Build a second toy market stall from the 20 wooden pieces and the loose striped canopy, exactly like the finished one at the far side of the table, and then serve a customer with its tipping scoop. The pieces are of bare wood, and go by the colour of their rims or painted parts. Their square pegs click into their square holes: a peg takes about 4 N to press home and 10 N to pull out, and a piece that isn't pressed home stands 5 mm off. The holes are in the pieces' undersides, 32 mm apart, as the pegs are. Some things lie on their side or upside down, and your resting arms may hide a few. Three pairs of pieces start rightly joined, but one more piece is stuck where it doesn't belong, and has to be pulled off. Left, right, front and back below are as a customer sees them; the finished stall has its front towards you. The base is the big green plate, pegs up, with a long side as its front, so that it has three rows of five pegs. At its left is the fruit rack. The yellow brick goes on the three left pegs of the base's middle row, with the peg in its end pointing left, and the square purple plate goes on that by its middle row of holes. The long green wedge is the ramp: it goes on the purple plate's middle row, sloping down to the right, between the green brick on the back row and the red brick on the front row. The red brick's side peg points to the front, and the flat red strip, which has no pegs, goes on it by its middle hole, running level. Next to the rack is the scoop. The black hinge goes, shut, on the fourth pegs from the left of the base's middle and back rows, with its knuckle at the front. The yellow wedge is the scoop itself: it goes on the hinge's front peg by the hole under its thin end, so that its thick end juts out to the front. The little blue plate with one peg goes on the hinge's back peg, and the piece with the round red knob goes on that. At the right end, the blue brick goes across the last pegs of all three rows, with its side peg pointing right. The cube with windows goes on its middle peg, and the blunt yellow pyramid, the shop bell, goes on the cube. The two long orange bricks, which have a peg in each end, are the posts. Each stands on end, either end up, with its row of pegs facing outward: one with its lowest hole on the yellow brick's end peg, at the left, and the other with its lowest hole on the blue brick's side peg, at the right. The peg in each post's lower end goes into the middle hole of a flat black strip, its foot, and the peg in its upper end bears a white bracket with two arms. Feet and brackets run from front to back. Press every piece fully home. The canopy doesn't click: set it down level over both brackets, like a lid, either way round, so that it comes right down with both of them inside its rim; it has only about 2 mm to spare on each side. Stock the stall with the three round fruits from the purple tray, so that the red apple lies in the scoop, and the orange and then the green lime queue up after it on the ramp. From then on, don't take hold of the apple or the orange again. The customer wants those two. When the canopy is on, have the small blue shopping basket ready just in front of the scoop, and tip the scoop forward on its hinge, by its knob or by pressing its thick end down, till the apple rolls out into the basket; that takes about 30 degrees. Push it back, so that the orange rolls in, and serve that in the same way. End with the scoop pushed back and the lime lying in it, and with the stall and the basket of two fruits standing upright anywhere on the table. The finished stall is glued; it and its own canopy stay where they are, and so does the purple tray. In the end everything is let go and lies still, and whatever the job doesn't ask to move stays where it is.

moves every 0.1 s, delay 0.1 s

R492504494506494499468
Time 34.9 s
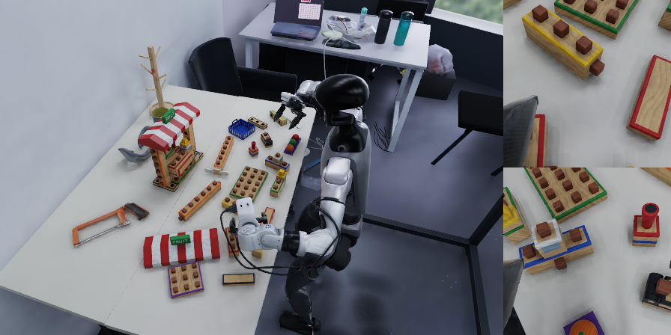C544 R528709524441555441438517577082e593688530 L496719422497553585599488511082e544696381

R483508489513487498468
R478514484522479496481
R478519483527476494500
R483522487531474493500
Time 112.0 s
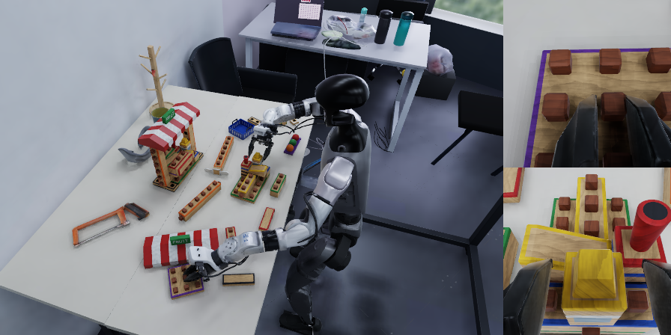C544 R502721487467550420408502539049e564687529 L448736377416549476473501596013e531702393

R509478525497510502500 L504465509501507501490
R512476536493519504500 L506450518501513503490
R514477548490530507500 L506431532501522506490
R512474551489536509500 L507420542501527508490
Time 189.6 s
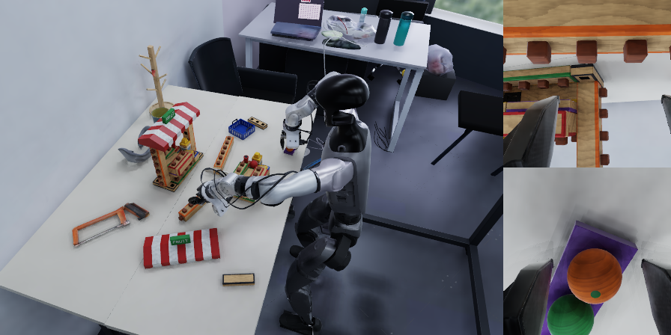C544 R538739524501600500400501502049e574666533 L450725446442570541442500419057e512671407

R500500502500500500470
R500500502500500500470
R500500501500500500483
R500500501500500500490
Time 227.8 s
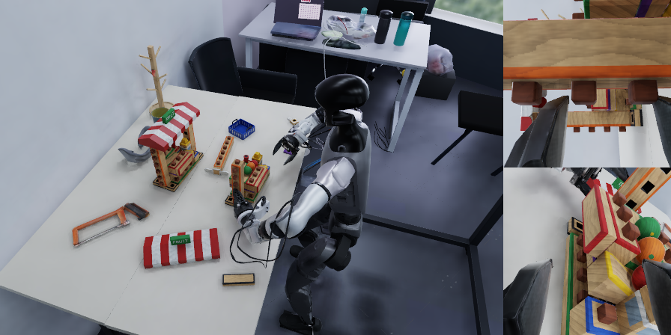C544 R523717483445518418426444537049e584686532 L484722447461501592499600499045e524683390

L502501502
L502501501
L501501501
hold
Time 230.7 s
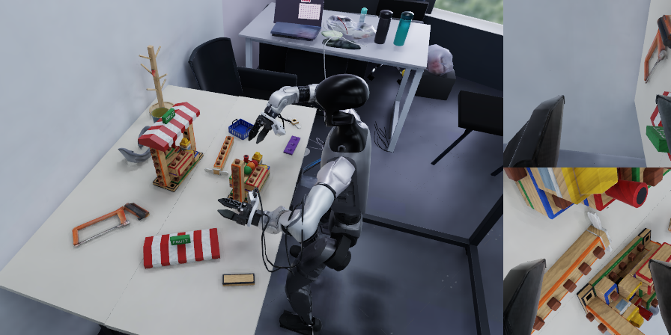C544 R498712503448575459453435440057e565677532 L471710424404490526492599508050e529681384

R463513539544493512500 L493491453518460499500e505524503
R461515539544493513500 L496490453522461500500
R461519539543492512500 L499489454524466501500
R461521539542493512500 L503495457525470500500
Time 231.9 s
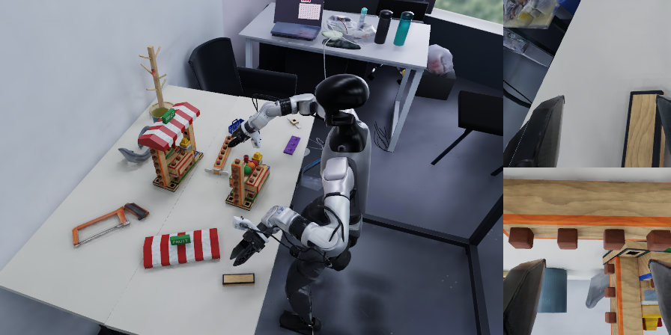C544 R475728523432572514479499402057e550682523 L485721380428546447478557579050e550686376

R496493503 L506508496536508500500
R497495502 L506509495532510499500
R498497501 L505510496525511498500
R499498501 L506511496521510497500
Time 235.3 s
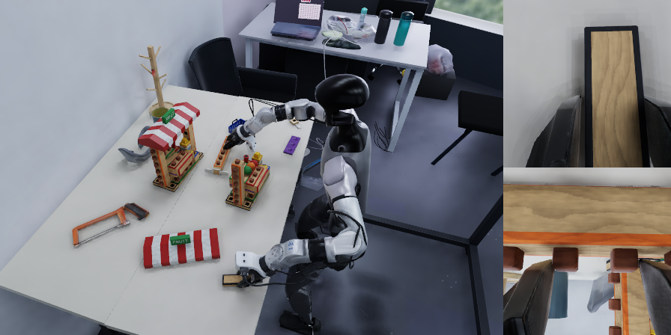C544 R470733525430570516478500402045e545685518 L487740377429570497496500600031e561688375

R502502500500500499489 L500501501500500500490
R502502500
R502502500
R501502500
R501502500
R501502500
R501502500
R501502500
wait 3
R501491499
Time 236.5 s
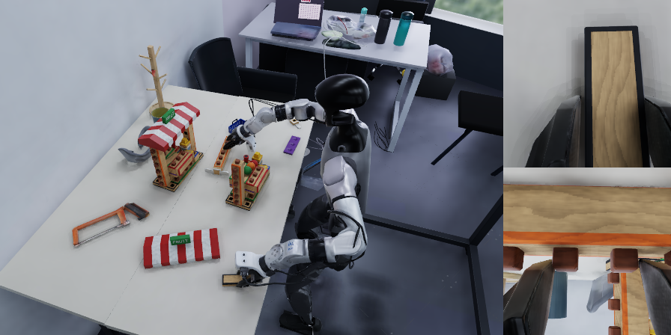C544 R470733525430570515479500402045e545684519 L486740377429570497496500600031e561689375

R501480499
R502466485489501496490
R499454470477503494490
R498446459463505494490
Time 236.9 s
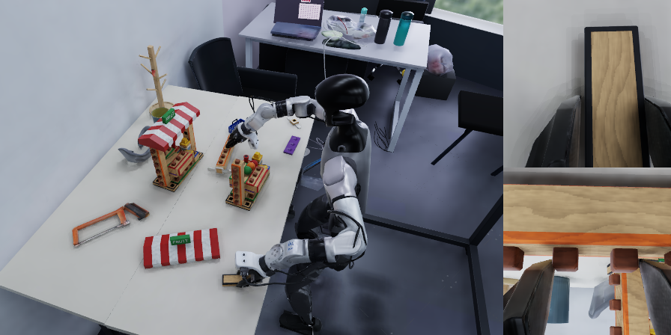C544 R473729523436576513478497403045e545681520 L486740377429570497496500600031e561689375

R501448458457507493490
R503453463454509495490 L501490501
R502454465453510498490 L501480501
R502456472453511501490 L503462511493505507490
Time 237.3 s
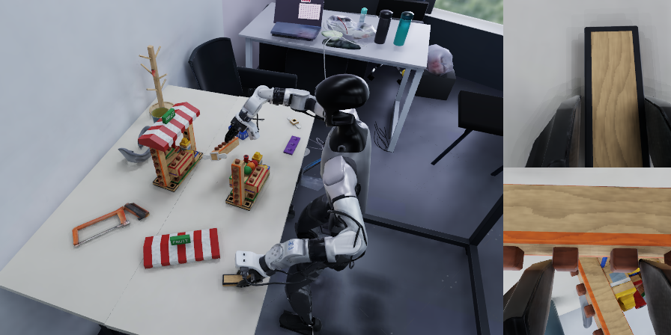C544 R475715511445581482466458416045e543675518 L487739377429571497496501600031e562688375

R502456476453512503490 L504449522486510515490
R503460482453513505490 L505441537479519522490
R501458483453514507490 L503438544474526525490
R501457483453513508490 L502444550475532525490
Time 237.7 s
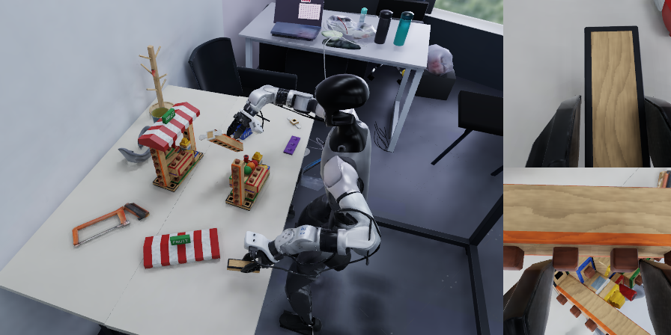C544 R478708504442565452453425454045e547680522 L491725384420560496509518598031e569682374

R502457485454514508490 L502452551477535523490
R504460486454513508490 L501462551481539520490
R505461487454513508490 L502469550484541518490
R506462486454513507490e524532496 L504475547488542517490
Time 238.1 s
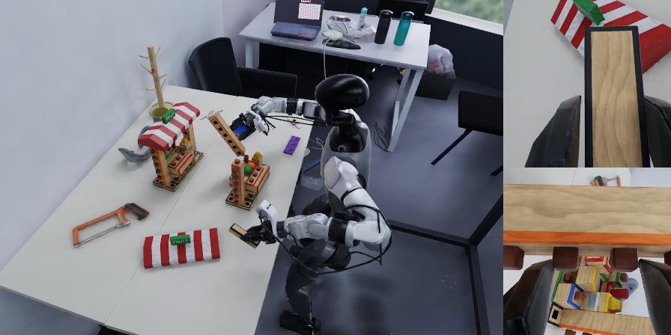C544 R481702498430534437451413506045e557690525 L492711401411540520539547579031e573677374

R507464485454512506490e523533491 L505480545490543516490
R509465481454510505490 L508483542493543515490
R509467484455510504490 L510485539496543514490
R512472478455507501490 L513484534499543514490
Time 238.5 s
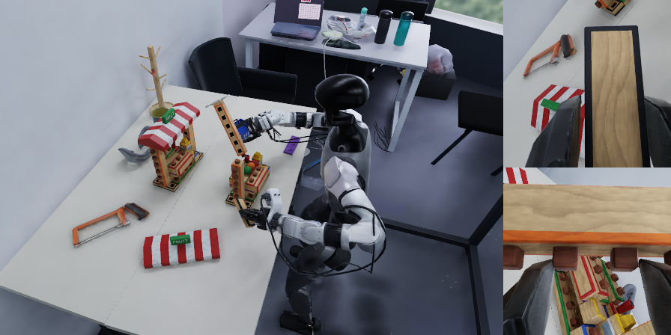C544 R484696491421499439457430557045e566702521 L493703417425528560561564547031e568678374

R513474474455505500490 L514483531501543514490
R515476468455501497490 L517481526504541514490e460516504
R516479462456498495490 L518479522506540514490e457516508
R518481454457494493490 L520478518508538514490
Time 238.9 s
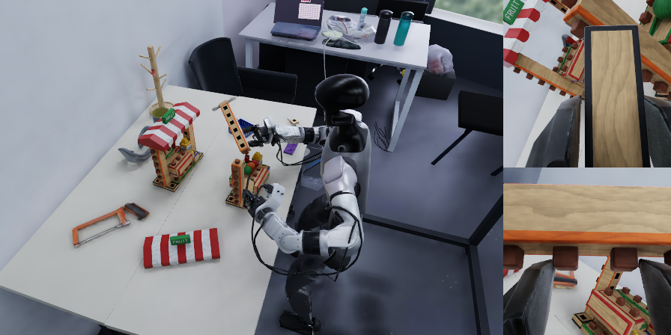C544 R488690481416471453461472587045e572712512 L497695429462516591562577513031e555682374

R518482448459492491490 L521478515508537513490
R517484449466490492490 L521478511509533512490
R515487453472489493490 L520477509510530512490
R511491470484492496490 L514480510508521508490
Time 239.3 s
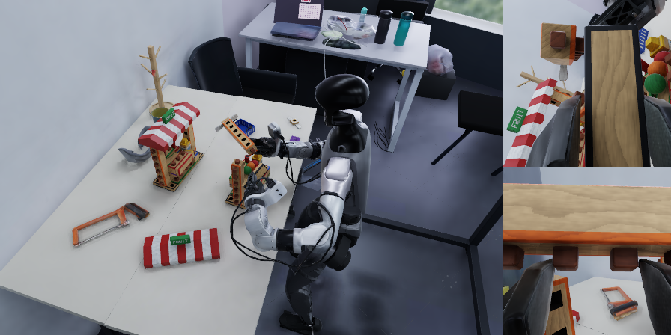C544 R493686466415461464454518587045e573718499 L504686435505504600547588495031e540687379

R508493484493495499490 L508480512506514504490
R505495494 L503488508503506501490
R504495495 L502492504502503500490
R504495496 L500497500
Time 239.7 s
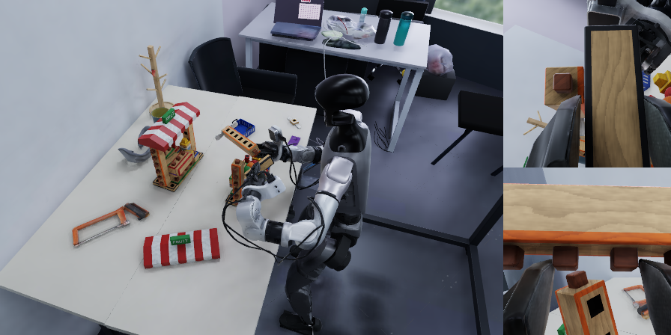C544 R494685461416460464452527583045e573719495 L506681439520499598540591493031e534689383

R504495496 L500496500
R503496497 L500496500
R502498498 L499495500
L499496500
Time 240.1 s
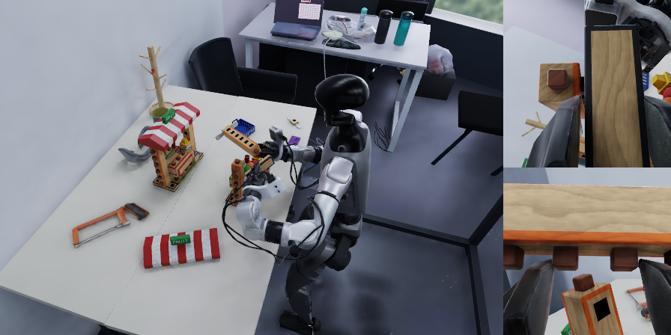C544 R495684460416459464451527583045e573719495 L507681439521499598540591492031e534689383

L500497500
hold
hold
hold
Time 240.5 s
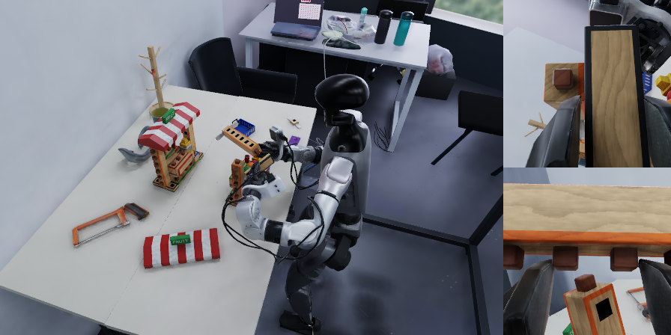C544 R495684460417459464450528582045e573719495 L506680439521498598540591493031e534688383

hold
L500494504
L500488509
L501484512498499500490
L501483513
L501485512
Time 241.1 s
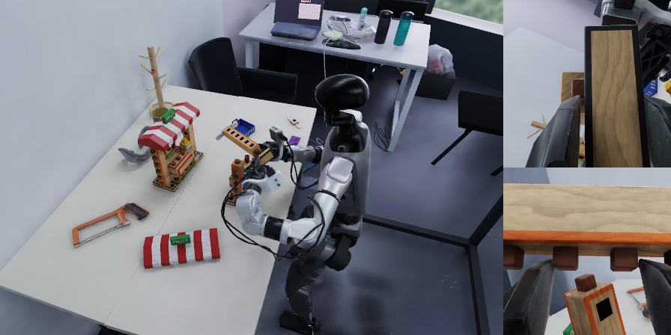C544 R495684460417459464450528582045e573719495 L506676442520498598541591493031e533686382

L501488511
L500492507
L500495504
L500498502
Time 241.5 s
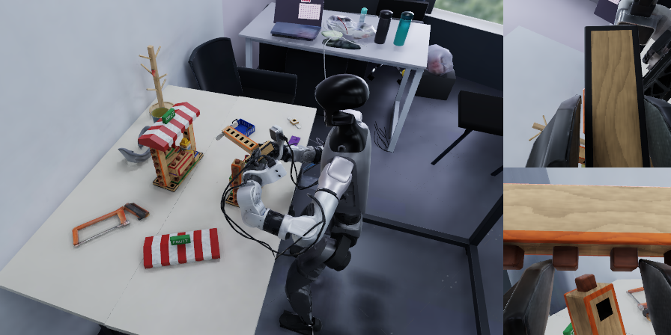C544 R495684460417459464450528582045e573719495 L507672445520498598542591493031e533684382

hold
hold
hold
hold
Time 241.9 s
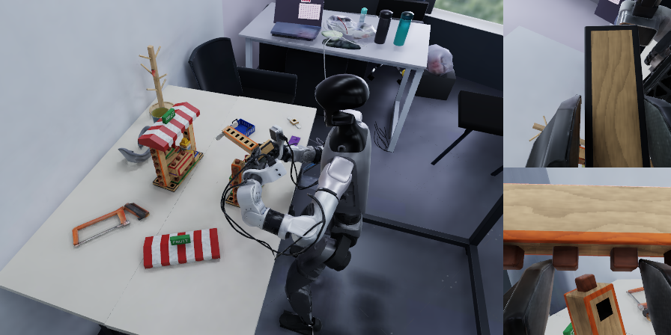C544 R495684460417459464450528582045e573719495 L507672445520498598542591493031e533683382

L499499499501499501490
L499499499502499502490
hold
hold
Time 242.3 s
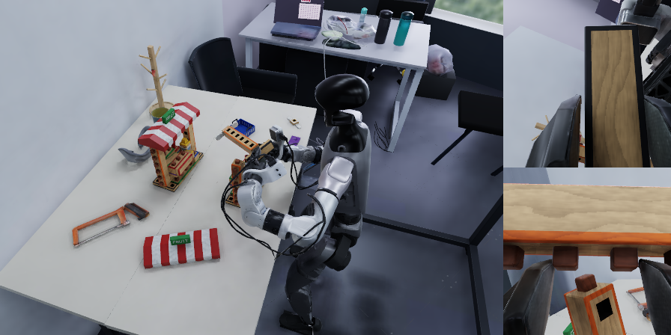C544 R495684460417459464450528582045e573719495 L507671445520498598540591494031e533684382

hold
hold
L499500501
L498501502
L498501503
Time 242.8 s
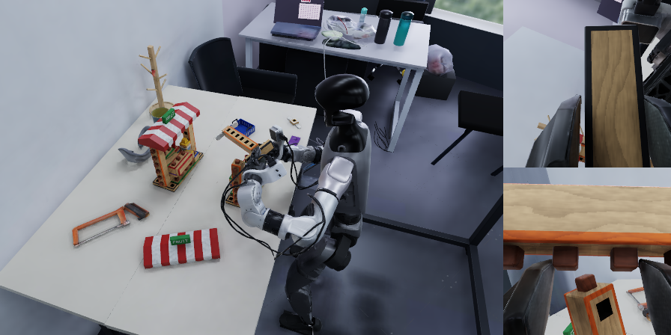C544 R495684460417459464450528582045e573719495 L506671445519497598539592495031e533684382

L498502503
L498502503
L498502503
L499502502
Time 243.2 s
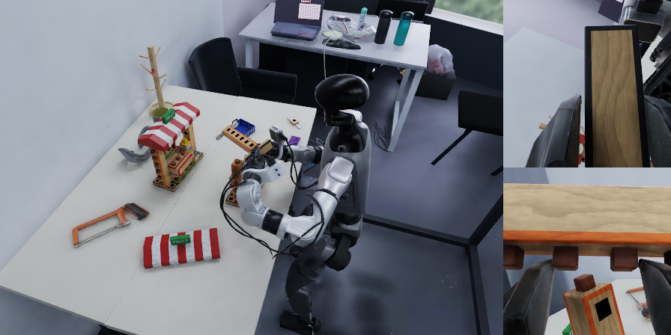C544 R495684460416459464451528583045e574719495 L506671446519497598539592495031e532685383

L499502502
L500502501
L500502501
L500502501
L500502501
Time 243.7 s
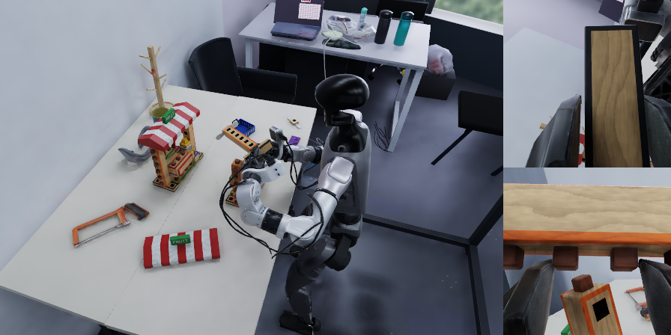C544 R495684460416459464451528583045e574719495 L506671446519497598539592495031e532685383

hold
hold
L501502500
L501502499
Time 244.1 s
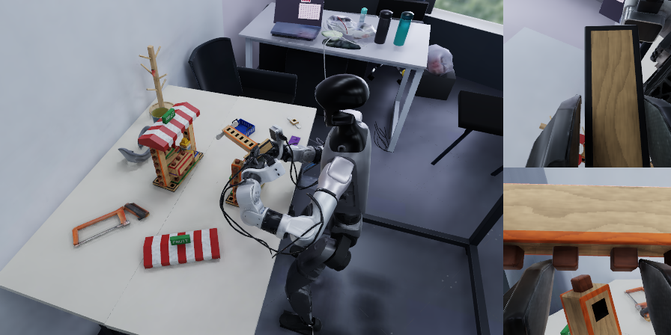C544 R495684460416459464451528583045e574719495 L506672446519497598539592495031e532685383

L500501499
R499499502 L500500498
R499499502
L500501499
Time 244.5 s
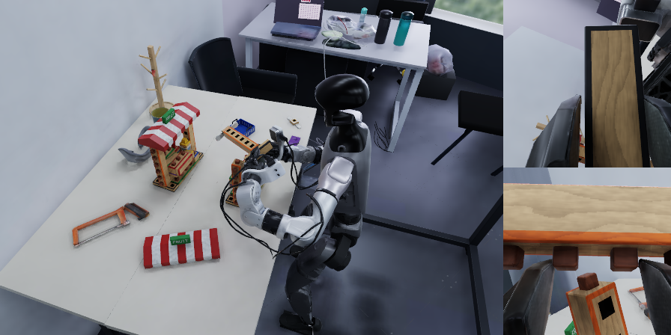C544 R495684459417459463450527582045e574719495 L506673446519497598540591494031e532685383

R500499502
R500499502
R500499502
hold
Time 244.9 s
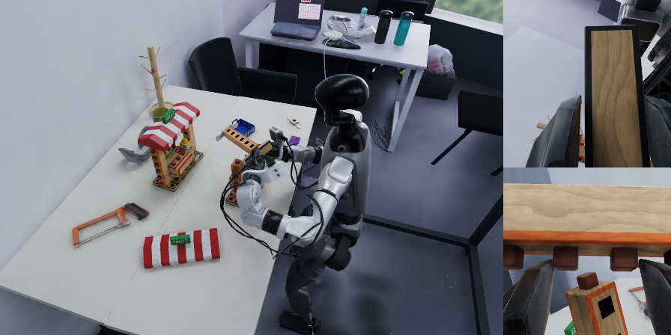C544 R495684459417459463450527582045e574719495 L506673446519497598540591495031e532685383

hold
hold
R501498499 L499502501
R502497498500499501490 L497503503499500499490
R503495495500498502490 L495503504
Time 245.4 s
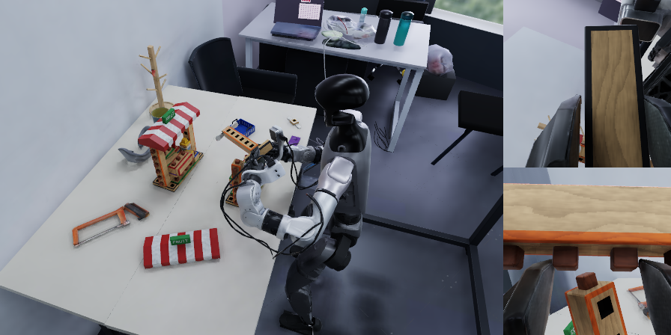C544 R495684460416459463450528582045e574719495 L506672446519496598539592496031e532686383

R505494492500496503490 L494505505498499497490
R506494491500495503490 L495504503498498497490
R506493490500495503490 L496505503498498497490
R506493491500495503490 L496504502498499497490
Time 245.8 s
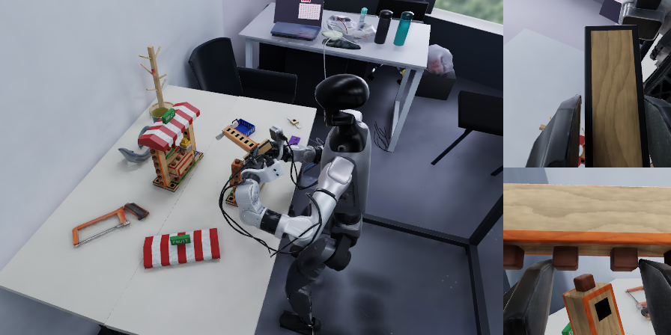C544 R495684460416459464451528583045e573719495 L505672447520496598539592496031e531686384

R506493492500496504490 L496504502498499497490
R506493492500496504490 L497504501498499497490
R505493492500496503490 L497504501498499497490
R505493492500496503490 L497504501499499498490
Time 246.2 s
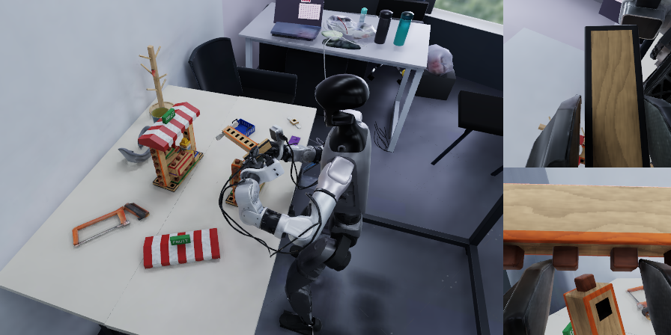C544 R495684460416459464451528582045e573719496 L505672448520496598539592496031e531686384

R505493493500496503490 L497503501
R505494494500496503490 L497504501
R504494494500497503490 L497503501498499498490
R504494494500497503490 L497504501498499498490
R501499498500499501490 L499500500500500499490
R498503502500501498490 L501497499501500500490
R498503502 L501497499501500500520
R499503501 L500498500501500500520
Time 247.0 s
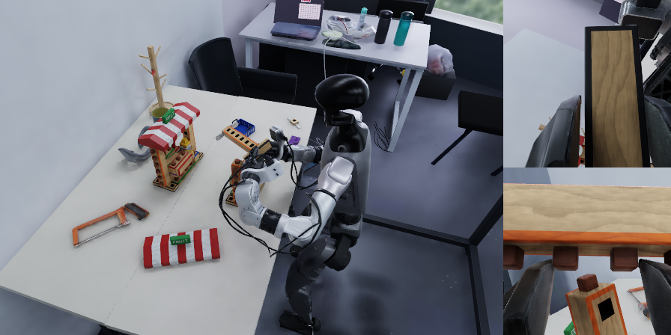C544 R496684459417459462449527582045e573719496 L505673448520496598540592496033e531686384

R498504502 L500497500501500501513
R496508503501502497490 L500496500
R496508503501502497490 L499497500
R496508503501502497490 L499496500
R496508503501502497490 L499497500
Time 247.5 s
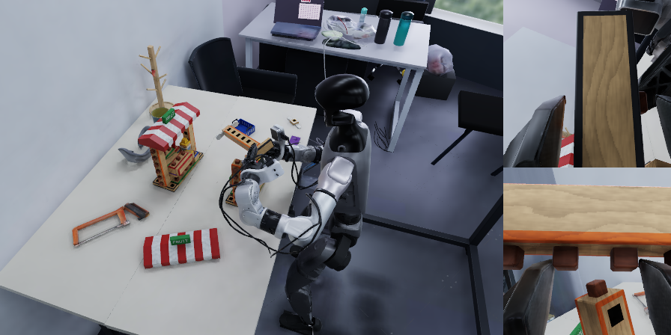C544 R496683459418457462448527581045e573719495 L505673447520497598539592495049e531686384

R497507502501502497490
R498505501
R499503501 L499499496
L498499492
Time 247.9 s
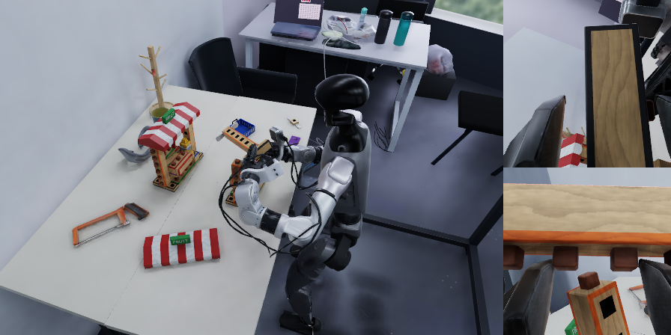C544 R495684459416460463450528582045e573719495 L505673447520496598539592496049e531686384

L497500483
L496501477
L495500476
L495500477
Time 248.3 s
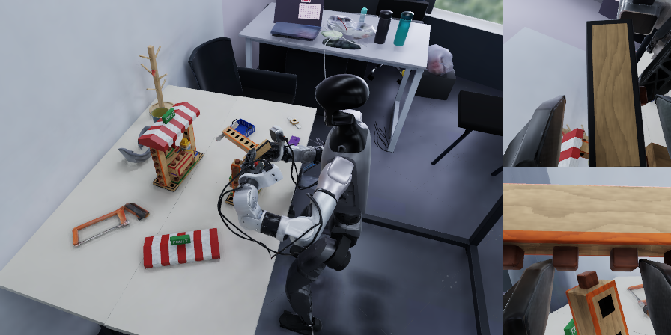C544 R495684459416460463451528582045e574719495 L504673442520496598539592496049e531686384

L497500485
L499500493
hold
hold
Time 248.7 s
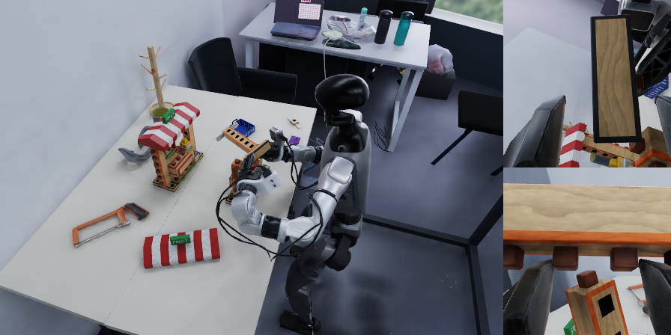C544 R495685459416460463451528582045e574719495 L503673437520495598539592497049e532686383

hold
L501507494498499496500
L501514490497499493500
L507533491495499484500
L512548495493499477500
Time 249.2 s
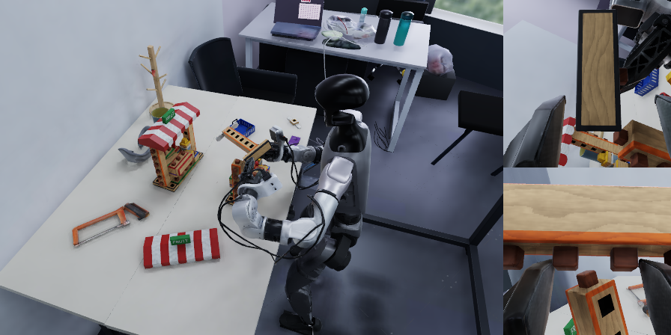C544 R495685459416460463451528582045e574719496 L503677435518497598545589494049e534687382

R504493506507504506490 L518560506491498471500
R508486512514508511490 L521563515490499470500
R515479524524513516490 L523565522489499469500
R519475532529517519490 L524565524489499469500
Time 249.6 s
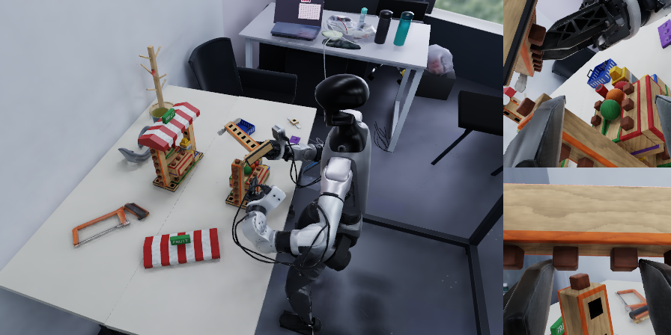C544 R497683462417459463454514587045e575718499 L509696437514501599573568489049e541690380

R522478543533520519490 L523560521489499472500
R523482549534521518490 L521554517490500475500
R524490556536522516490 L514534510494500484500
R525493558537521515490 L508518505497501492500
